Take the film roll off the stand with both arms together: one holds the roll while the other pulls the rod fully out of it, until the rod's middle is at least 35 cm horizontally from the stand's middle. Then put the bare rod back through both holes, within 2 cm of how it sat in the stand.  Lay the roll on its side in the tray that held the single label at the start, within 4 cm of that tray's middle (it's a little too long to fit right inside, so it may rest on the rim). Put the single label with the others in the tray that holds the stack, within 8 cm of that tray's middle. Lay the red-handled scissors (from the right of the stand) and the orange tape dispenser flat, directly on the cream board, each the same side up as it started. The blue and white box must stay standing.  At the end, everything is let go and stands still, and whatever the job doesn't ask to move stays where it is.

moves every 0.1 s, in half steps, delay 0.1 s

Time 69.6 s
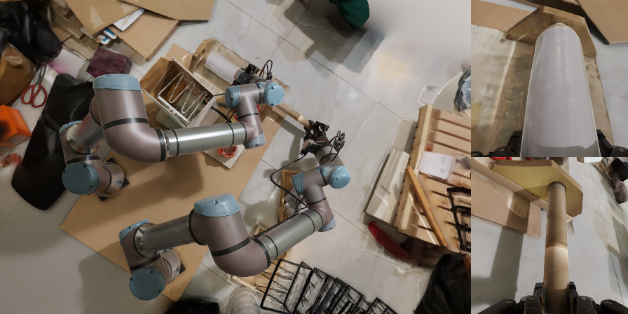C585 R576788308486565575544436563030 L501789360462578549554476580079

R542496470
R542496470
R544498471
R542498470
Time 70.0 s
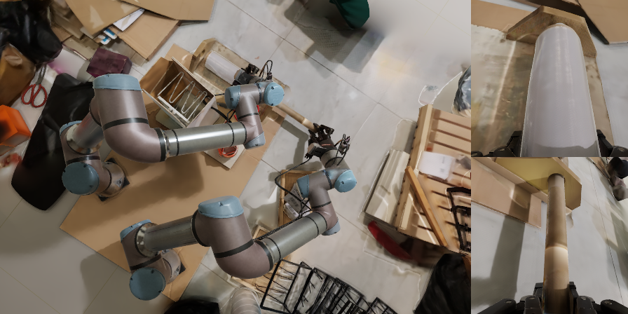C585 R581788305486565575544436563030 L501789360462578549554476580079

R542498470
R542496470
R542496470
R542496470
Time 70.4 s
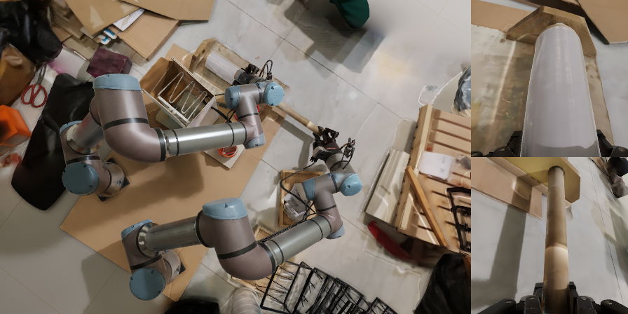C585 R586788302486565575544436563030 L501789360462578549554476580079

R542496470
R542496468
R544496469
R542496470
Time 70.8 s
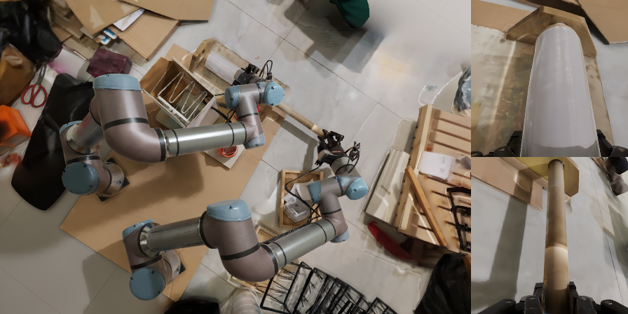C585 R591788298486565575544436563030 L501789360462578549554476580079

R542498470
R542498470
R542498470
R542496470
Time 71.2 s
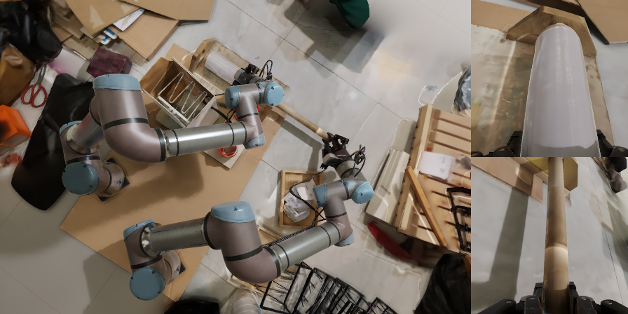C585 R595788295486565575544436563030 L501789360462578549554476580079

R542496470
R542496468
R542496470
R540496470
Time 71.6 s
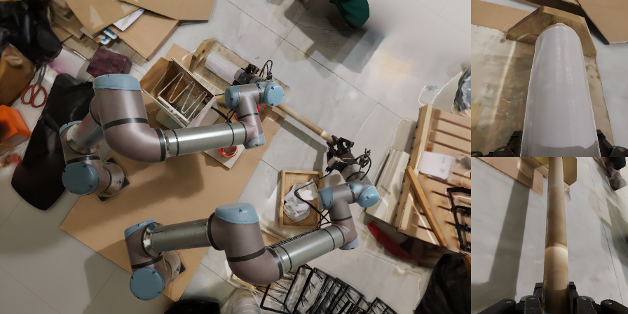C585 R600788292486565575544436563030 L501789360462578549554476580079

R540496472
R536498474
R533498476
R531498478
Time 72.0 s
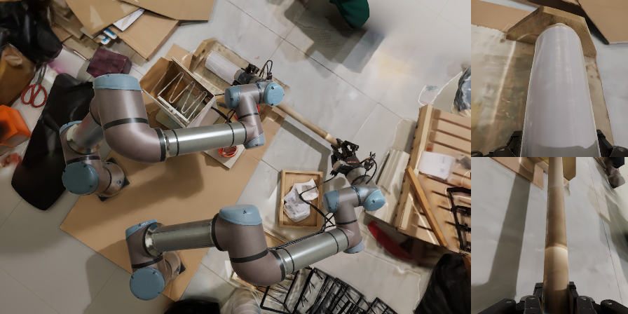C585 R605788289486565575544436563030 L501789360462578549554476580079

R527496480
R525496481
R523496483
R521496485
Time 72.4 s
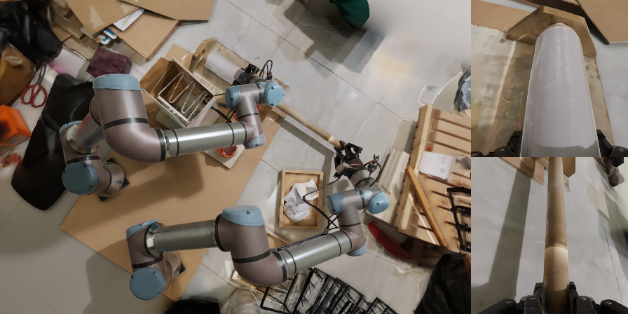C585 R608788286486565575544436563030 L501789360462578549554476580079

R519496485
R519498487
R517498487
R515498489
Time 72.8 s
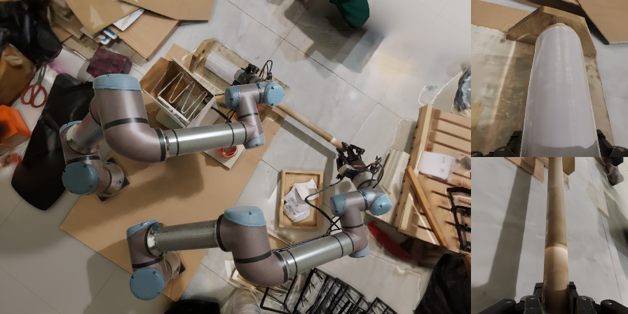C585 R610788285486565575544436563030 L501789360462578549554476580079

R513496489
R513496491
R513496491
R510496493
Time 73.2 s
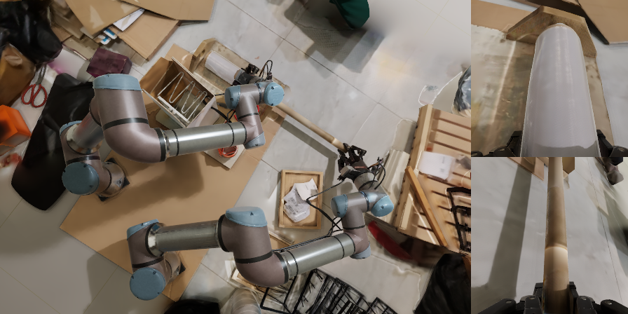C585 R611788284486565575544436563030 L501789360462578549554476580079

R510498493
R510498493
R510498493
R508498492
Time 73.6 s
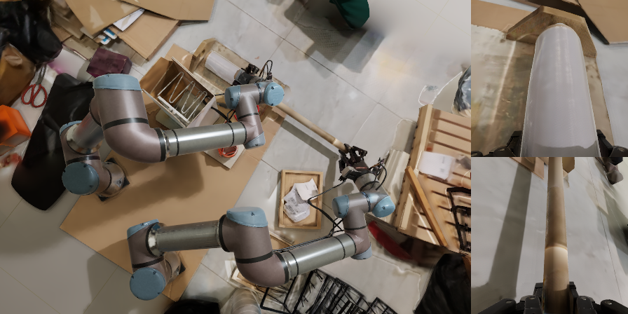C585 R612788283486565575544436563030 L501789360462578549554476580079

R508496492
R508496492
R508496492
R510496493
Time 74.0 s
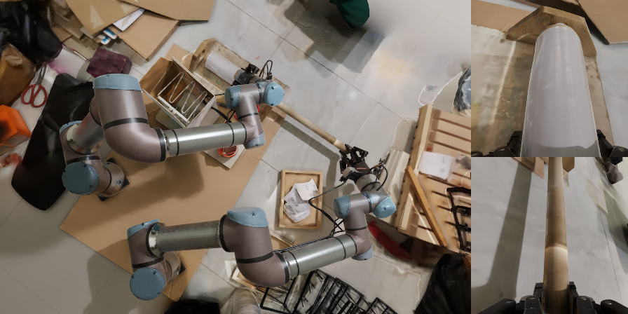C585 R613788283486565575544436563030 L501789360462578549554476580079

R508498492
R508498494
R506498494
R504498496
